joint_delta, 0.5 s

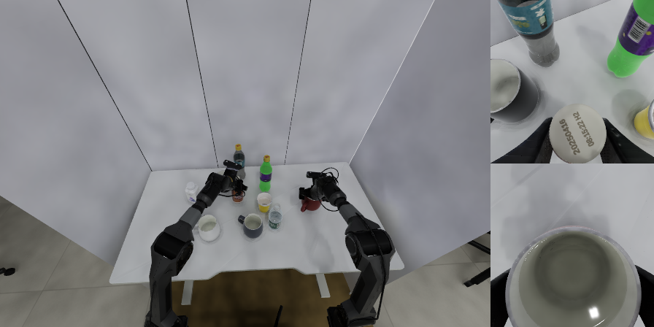R joints 7 107 -84 -8 51 19, 445 -291 95, 36 -8 -93, -18 -98 1, 90. L joints -27 116 -108 2 47 -1, 495 63 164, 56 -27 -79, -44 -90 -1, 36. Camera -77 25 891, 69 -1 -72, -4 -100 -3

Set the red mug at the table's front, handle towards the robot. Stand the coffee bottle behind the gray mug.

R500494496501499500459 L499498488500501499464
